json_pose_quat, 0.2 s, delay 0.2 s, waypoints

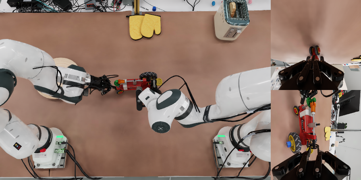R 281 -73 184, 79 1 -61, 61 5 79, 30. L 305 160 74, 5 -74 -67, 100 6 1, 0. Camera -84 15 1045, 36 1 -93, -1 -100 -1
{"right": {"position": [0.281, -0.073, 0.184], "rotation": [0.317, 0.617, 0.652, 0.305], "gripper": 0.030}, "left": {"position": [0.305, 0.160, 0.074], "rotation": [0.298, 0.628, 0.663, -0.276], "gripper": 0.000}}

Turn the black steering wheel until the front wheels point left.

{"right": {"position": [0.280, -0.060, 0.182], "rotation": [0.314, 0.619, 0.647, 0.315]}, "left": {"rotation": [0.295, 0.630, 0.664, -0.275]}}
